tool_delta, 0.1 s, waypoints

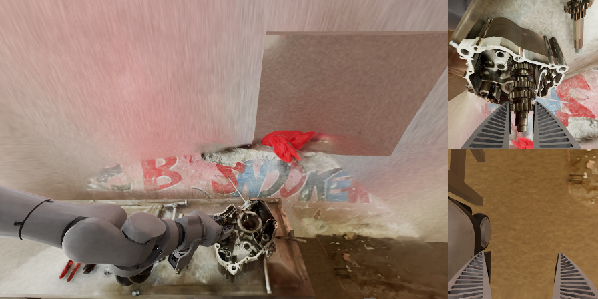R 434 841 107, 0 99 14, 100 0 -1, 119. L 3 530 344, 48 68 55, -75 -1 66, 40. Base. Camera 721, 0 54 84, 100 0 0

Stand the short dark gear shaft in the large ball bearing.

R500501500500501500501 L501500499500499499494 B500500500
